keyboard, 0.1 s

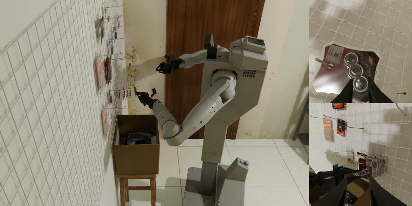R 30 1010 1917, -73 -9 -68, -68 0 73, 31. L -125 1129 1771, -73 -11 68, 17 93 33, 19. Base. Camera 2355, 0 56 83, 100 0 0

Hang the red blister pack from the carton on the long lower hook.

R> x1 L> a4 f2 x5
